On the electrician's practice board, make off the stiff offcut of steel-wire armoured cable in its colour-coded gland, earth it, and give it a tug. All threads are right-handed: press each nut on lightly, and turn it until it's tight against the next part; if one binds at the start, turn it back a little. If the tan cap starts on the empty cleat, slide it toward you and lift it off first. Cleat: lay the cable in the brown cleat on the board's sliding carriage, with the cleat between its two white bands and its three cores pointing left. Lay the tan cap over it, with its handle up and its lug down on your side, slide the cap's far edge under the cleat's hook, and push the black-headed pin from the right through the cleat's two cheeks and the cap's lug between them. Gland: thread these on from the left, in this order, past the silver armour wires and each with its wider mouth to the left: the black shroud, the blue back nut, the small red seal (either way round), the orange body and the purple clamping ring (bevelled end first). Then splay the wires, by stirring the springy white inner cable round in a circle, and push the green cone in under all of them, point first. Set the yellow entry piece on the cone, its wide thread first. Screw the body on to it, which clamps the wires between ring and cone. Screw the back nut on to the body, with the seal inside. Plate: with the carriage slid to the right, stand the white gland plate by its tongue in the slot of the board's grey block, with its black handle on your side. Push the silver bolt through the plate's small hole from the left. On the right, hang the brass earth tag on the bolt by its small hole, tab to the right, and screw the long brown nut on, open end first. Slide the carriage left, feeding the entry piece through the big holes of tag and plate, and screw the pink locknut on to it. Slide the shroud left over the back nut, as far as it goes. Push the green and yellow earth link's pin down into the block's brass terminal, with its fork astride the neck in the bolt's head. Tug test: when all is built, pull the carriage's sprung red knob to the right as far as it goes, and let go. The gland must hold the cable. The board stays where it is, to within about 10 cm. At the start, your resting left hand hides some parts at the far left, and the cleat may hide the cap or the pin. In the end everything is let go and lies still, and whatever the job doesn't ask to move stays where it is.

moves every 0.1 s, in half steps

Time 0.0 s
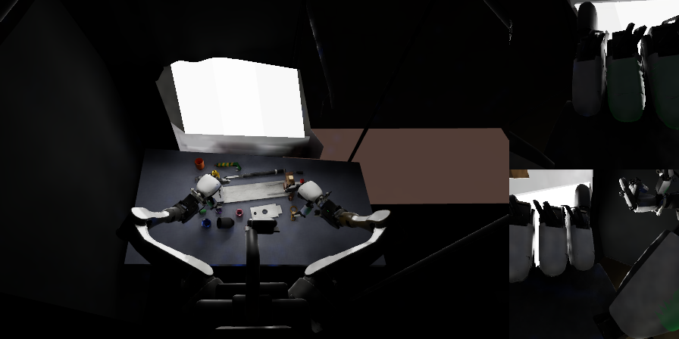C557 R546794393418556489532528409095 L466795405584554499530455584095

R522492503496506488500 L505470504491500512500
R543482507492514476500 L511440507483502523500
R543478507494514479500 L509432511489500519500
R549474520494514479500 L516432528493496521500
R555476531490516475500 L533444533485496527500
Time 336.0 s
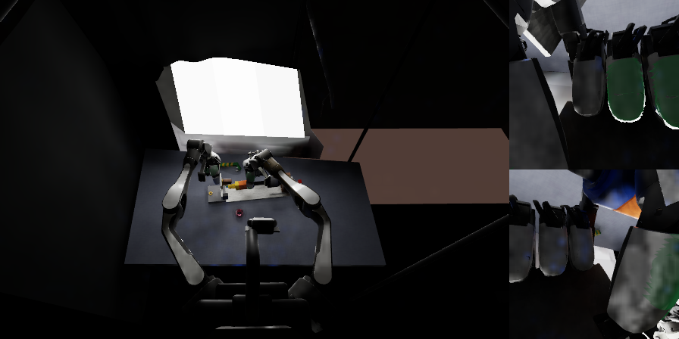C557 R495802421456572446508444418040 L458791418569554452488574566018

R480500500
R483500501
R484498499
R486498501
R488498501
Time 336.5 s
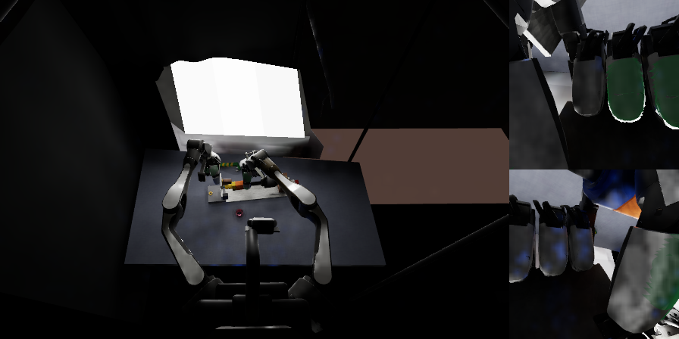C557 R491802421456572446508444418040 L458791418569554452488574566018

R491498502
R497498502
hold
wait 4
R498500504
R495500506
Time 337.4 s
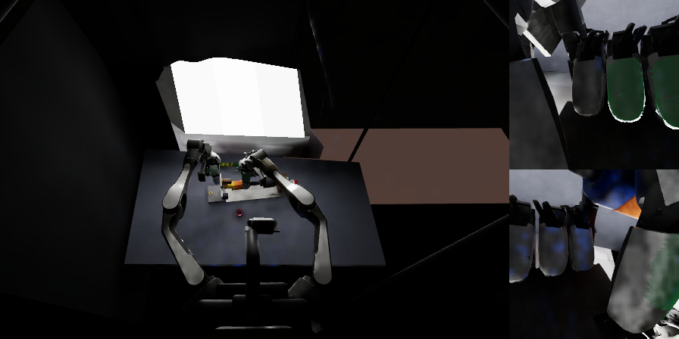C557 R490802421456572447508444418040 L458791418569554452488574566018

R491502505
R488502501
R488500497
R489498496
R490498497
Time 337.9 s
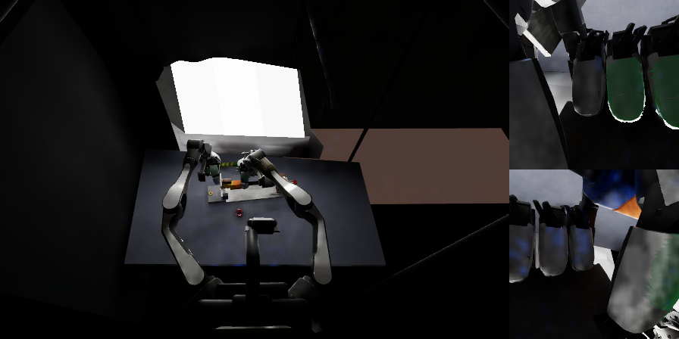C557 R489802422456572447507444418040 L458791418569554452488574566018

R493498501
R488500501
R488500501
R489502499
R489502499
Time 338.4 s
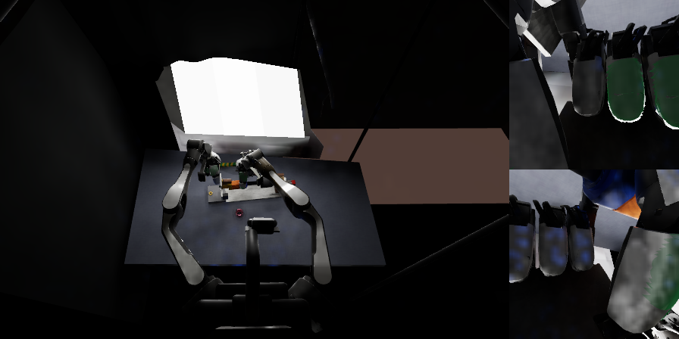C557 R487802422456572447507444418040 L458791418569554452488574566018

R489500496
R489500496
R492498499
R489498499
R487498500
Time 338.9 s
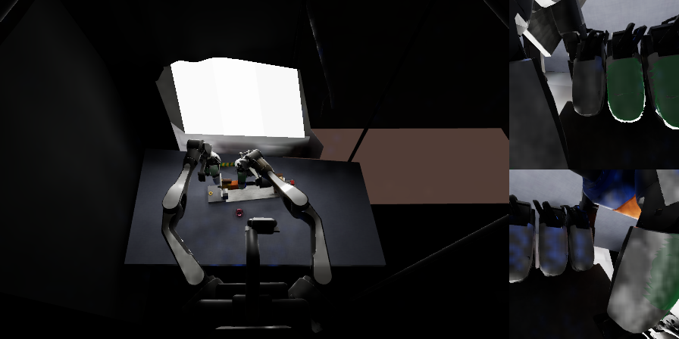C557 R485802421456572447507444418040 L458791418569554452488574566018

R486500498
R490500500
R494500499
R497500500
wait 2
R496500501
R493502501
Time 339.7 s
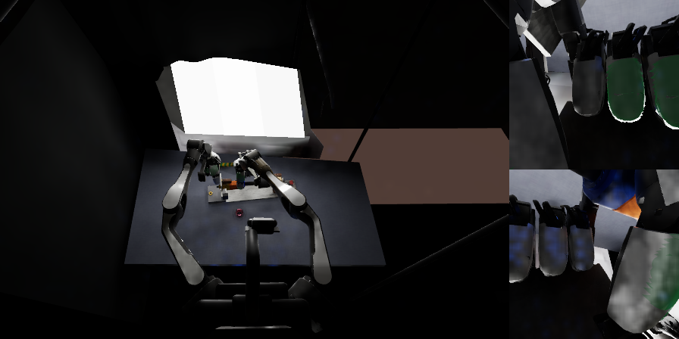C557 R484802421456572447507444418040 L458791418569554452488574566018

R490502497
R489500496
R488498497
R486498498
R483498498
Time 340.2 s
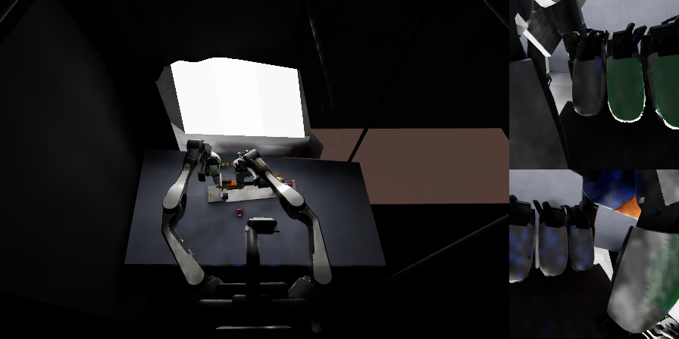C557 R483802421457573447507444418040 L458791418569554452488574566018

R482500499
R483502498
R485502497
R486500495
R486498495
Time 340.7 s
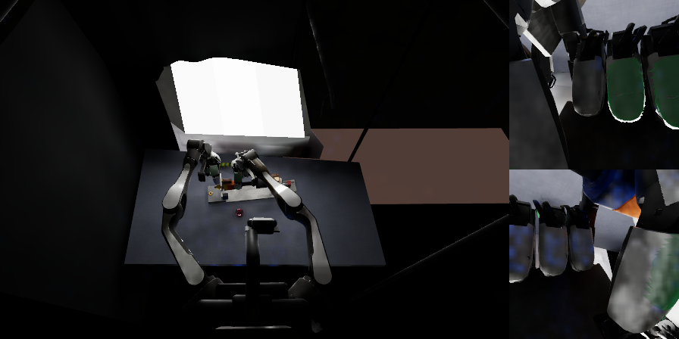C557 R481802421456572447507444418040 L458791418569554452488574566018

R488500497
R486500498
R487500500
R489500499
R490498497
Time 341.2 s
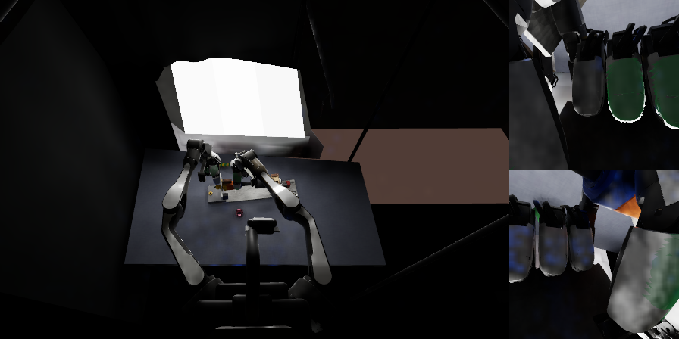C557 R480803421457573447507444418040 L458791418569554452488574566017

R490498497
R492498499
R492498499
R493498501
R494498499
R494498499
R494498499
R494500499
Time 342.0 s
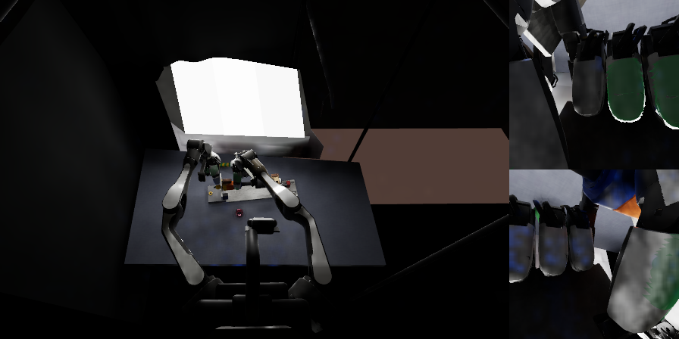C557 R480803421457573447507444418040 L458791418569554452488574566017

R494500499
R494500499
R494500499
R496500498
R497500500
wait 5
R500500500500500503526
R503498500500500503526
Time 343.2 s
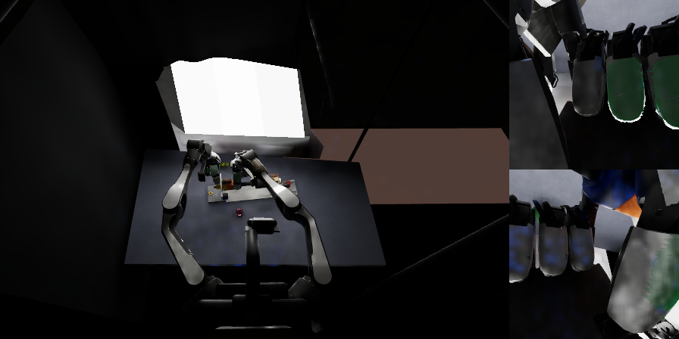C557 R480803421457573447507444418041 L458791418569554452488574566017

R503498500500500500518
R528510501500498490512
R547500509512500493500
R558484516526500498500
R572470520534496499496
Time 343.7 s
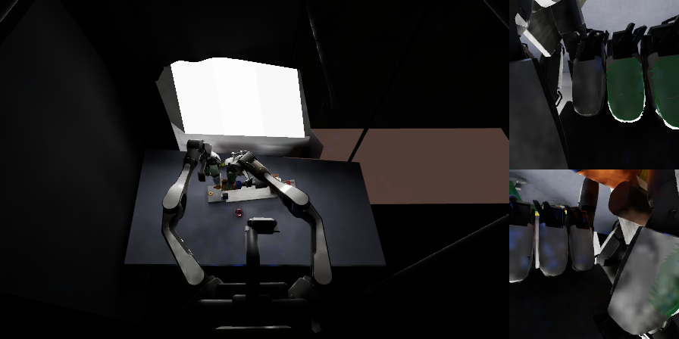C557 R472797420447571453513451414056 L458791418569554452488574566017

R579464527540498499500
R578464526540502499493
R574468521539502498495
R571468516539502498492
R564464514540504499494
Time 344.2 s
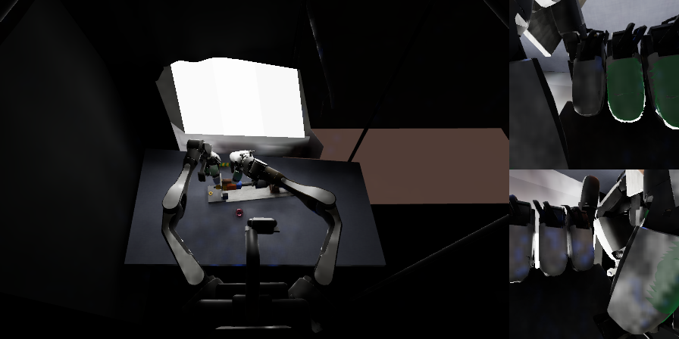C557 R477784422438574474517481403051 L458791418569554452488574566017

R556466504540504499492
R550468499541506501494
R531492491543506500492
R519514488542506498494
R511544494542508498500
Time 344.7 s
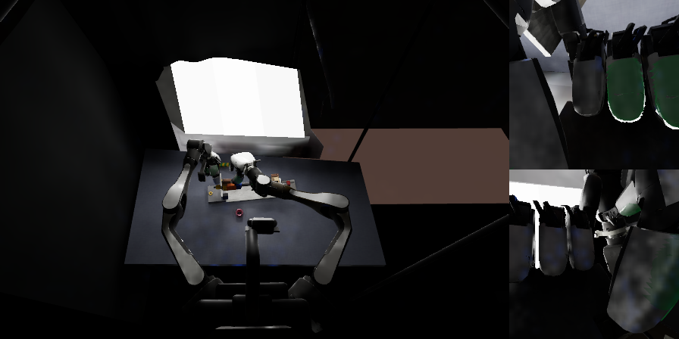C557 R476775418428569496516512402040 L458791418569554452488574566017

R506554501543508500500
R507558512543508500500
R508552517539508498500
R508544517533508497500
R516526521524508494500
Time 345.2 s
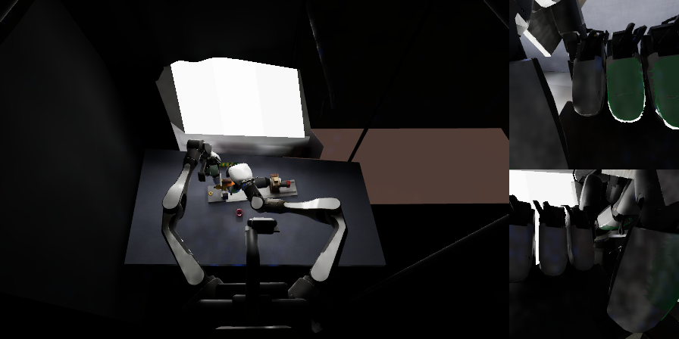C557 R471786415422561513514537408040 L458791418569554452488574566017

R520518525522510496500
R520514525522510498500
R520518525522508498500
R519520521520508497500
R518516524522508496500
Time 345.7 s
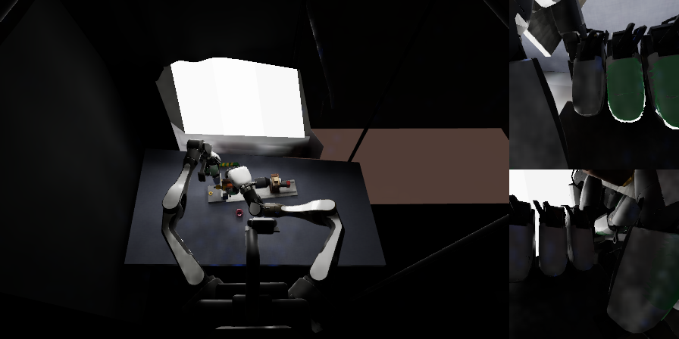C557 R469789416420557519511545412040 L458791418569554452488574566017

R518514524520508497500
R519512521519508498500
R523506520515508496500
R525502519512508493500
R525498519511506494500
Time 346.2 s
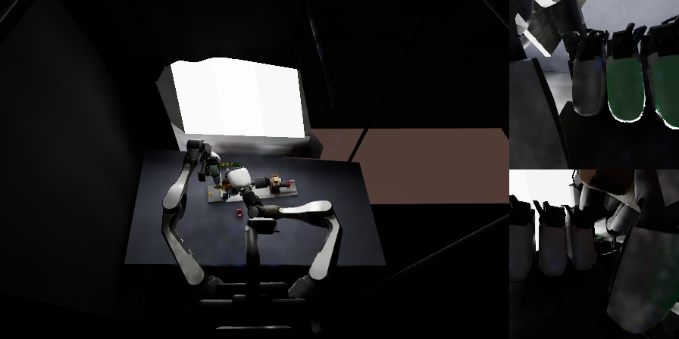C557 R469791416419555523509550414040 L458791418569554452488574566017

R525498519511506494500
R525500519511506494500
R519500515508506497500
R513500510504504499500
R508498507
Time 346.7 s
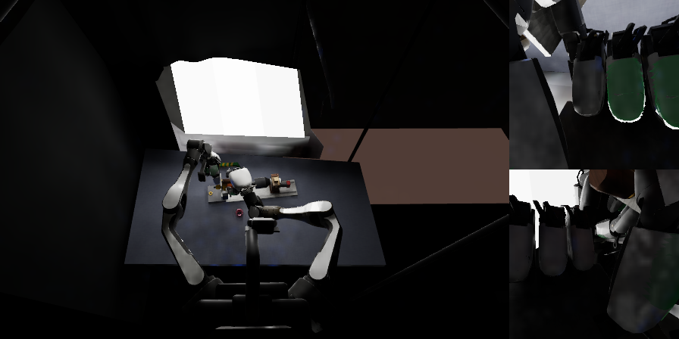C557 R470791418421555526509552415040 L458791418569554452488574566017

R505498504
hold
hold
hold
hold
R500502503500500500490
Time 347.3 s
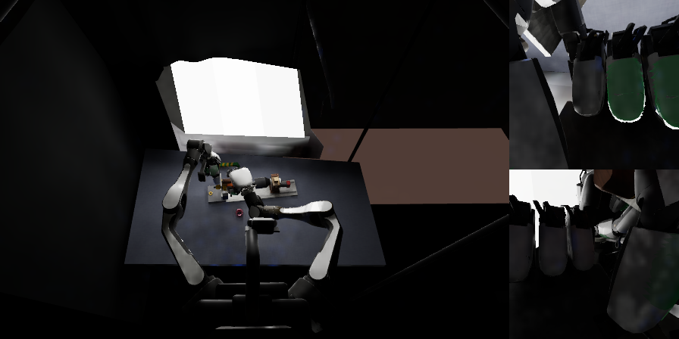C557 R471791418421555527509553416038 L458791418569554452488574566017

R501502507500500500490
R501502507500500500474
R500502503500500500479
R499500498500500500487
R499500498500500500493
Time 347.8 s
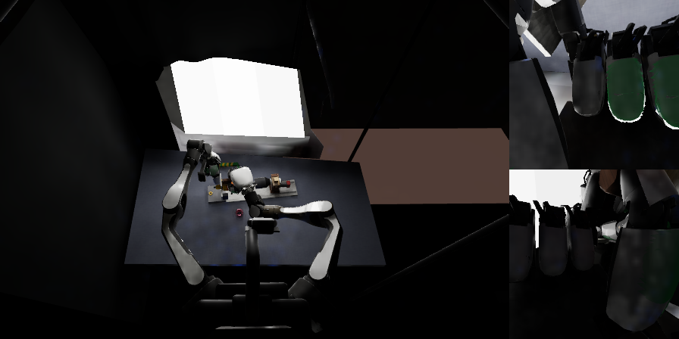C557 R472791419421555528508554416020 L458791418569554452488574566017

R497500500500500500493
R497500500500500500493
R499498498499506493490
R500496497500512487490
R498496494499514488490
R496496495499514488490
R494496495499508493490
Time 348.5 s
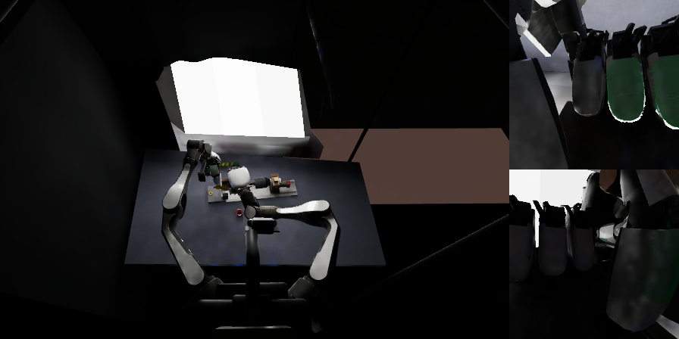C557 R472791419430563534507554416020 L458791418569554452488574566017

R489498496
R490498497488500501490 L500500500517502502490
R493500498476500498490 L501500502534502504490
R494496499470498498490 L498500501544504504490
R496496501470498498490 L498500501545506503490
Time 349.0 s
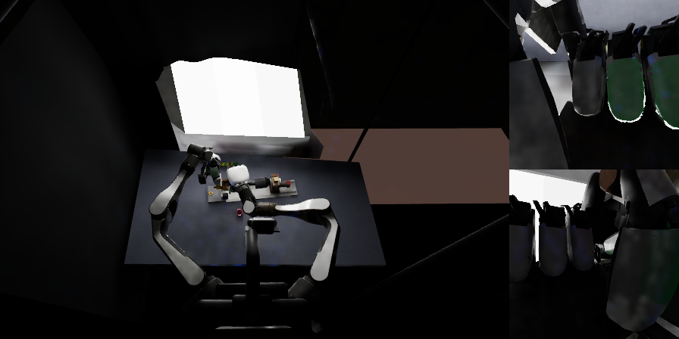C557 R472791419432568528506543410020 L458791418567563461486563576017

R497496500472498499490 L498498501548506503490
R494496499472498499490 L497500502548504503490
R494496499470498498490 L497500502548506503490
R494496499470498498490 L497500502546506504490
R496496501470498500490 L497500502548506506490
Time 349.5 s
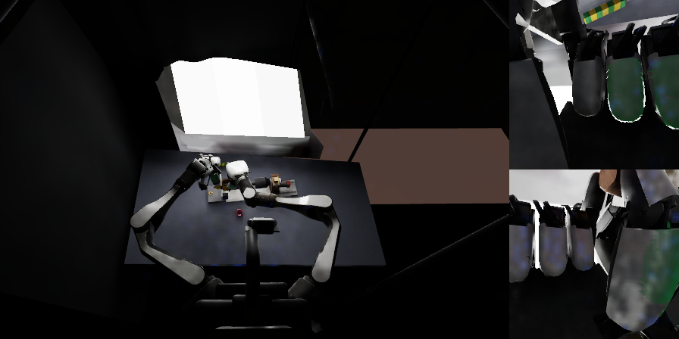C557 R471790419435575508508518402020 L458790418565575487484530594017

R497498500470498500490 L498500504547508509490
R497498500472498499490 L498500504550512512490
R496498498469500499490 L498500504549512515490
R493498498469500499490 L497500502551514516490
R490498497468500502490 L496500501555514518490
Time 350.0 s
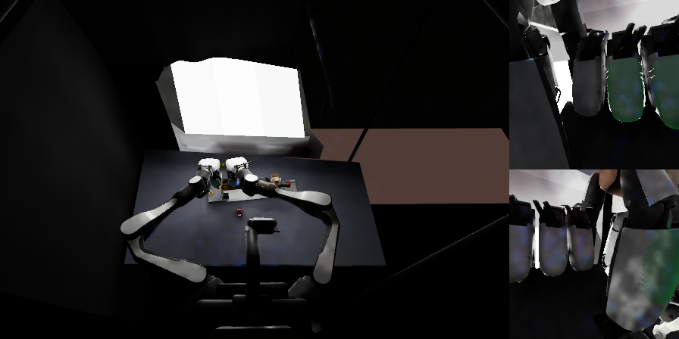C557 R472791419438578489511495401020 L459790418565575511482501598018

R490496497468500502490 L496502501560514522490
R489496496468502502490 L496502501566514523490
R489496496468502502490 L496502501572514525490
R489496496466502501490 L497500500579514527490
R488496494466504501490 L499500498586516529490
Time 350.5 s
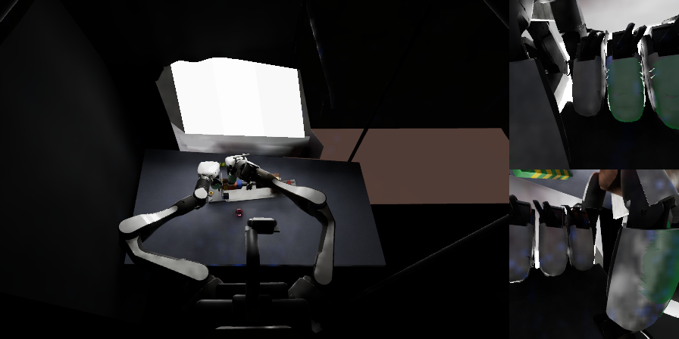C557 R472791420441575470512471405020 L459789418563572529480479596018

R486496495466506501490 L503502498590518531490
R488496494467504500490 L504502495593520532490
R485498491467502500490 L505504494595520530490
R487498490477502500490 L507506489572520525490
R487500487487502500490 L507508489543516517489
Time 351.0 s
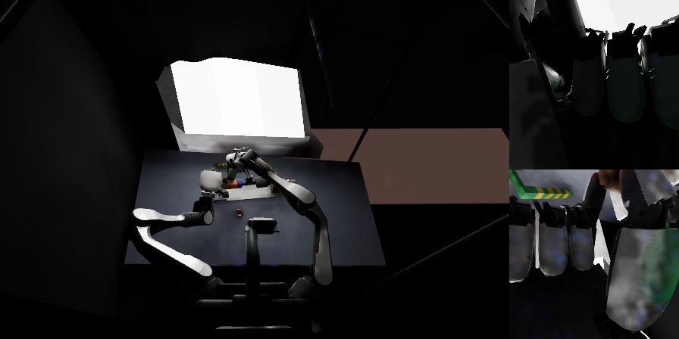C557 R472790421441568458510454412019 L459789419557559558488436576014

R489500486493500501490 L502508493515510513489
R490502487 L502504499504506512490
R490502487 L502504499503508513490
R490502487 L500504500503508513490
R490500487 L500502500501508512490
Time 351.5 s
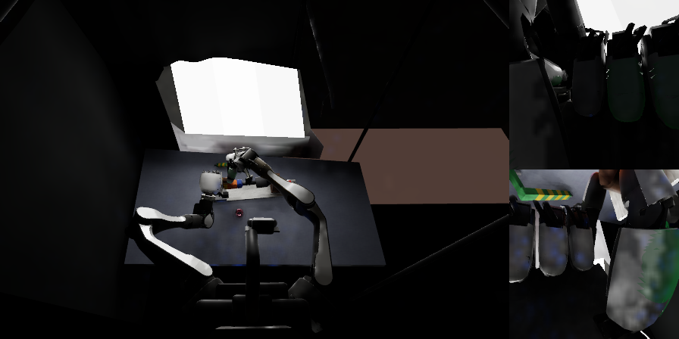C557 R472790421441568457509453412019 L459789418557557560489433573014

R491500489 L500504500501506512490
R491502489 L500504500501506512490
R491502489 L500504500501508512490
R493500491 L500504500501508512490
R493500491 L500502500501508512490
R494500492 L500502500501506512490
R494500492 L500504500501506512490
R494500492 L500504500501508512490
R495500494 L500502500501508512490
R495500494 L500502500501508512490
R495500494 L500502500501506512490
R495500494 L500504500501506512490
R495500494 L500502500501508512490
R495500494 L500502500501508512490
R495500494 L500502500501506512490
R495500494 L500504500501506512490
R495500494 L500502500501508512490
R497500500498500501525 L500504500501508512530
R501496504498500501525 L500504500501508512530
R501496504500500500518 L500502500501508512522
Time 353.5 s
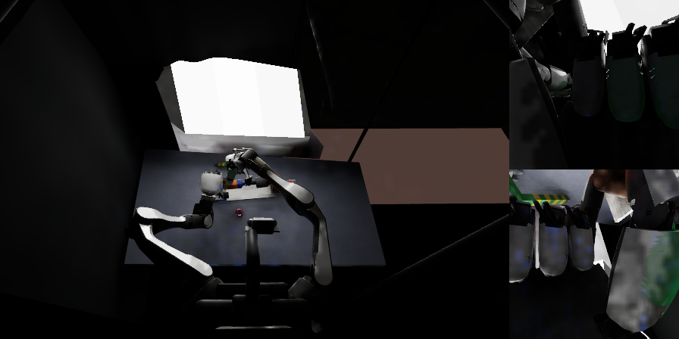C557 R471790419440566454510449414029 L459791418556559558492434575026

R504498512504500499511 L501496502505504506514
R540494522504496489527 L482476486503504520511
R568492526500492480526 L463464468500504536509
R581514539499496476528 L458462459499502534509
R589542553500500474520 L459466461500500530507
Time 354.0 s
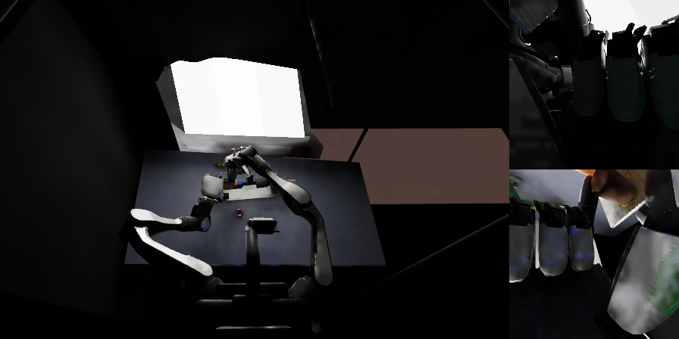C557 R473789417448567447514445418052 L458789412548570553507437577036

R589560563502504476514 L460466465502498529506
R577550557505504481509 L464466483505496519505
R559532540506508485506 L475468471504498525506
R537508532508506491505 L486474455504498538506
R535500531509504493500 L508484445502500539508
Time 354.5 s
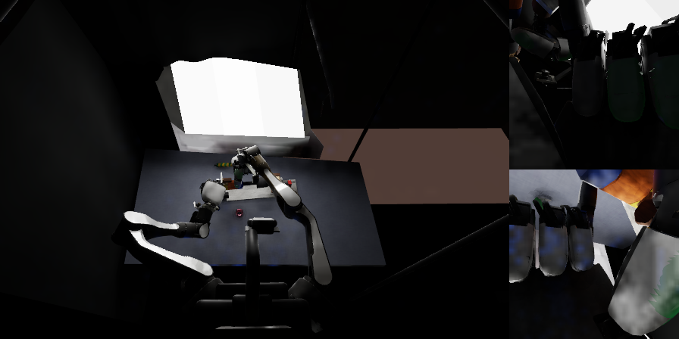C557 R481797422454569445509442419062 L455787400528583549525444579039

R535498531509504493500 L527492446501500537507
R535498531509504493500 L540504454500500536508
R537498532509504493500 L552510460499502534507
R532500528508504494500 L558520467497502532508
R520498520506502498500 L562526472497502532507
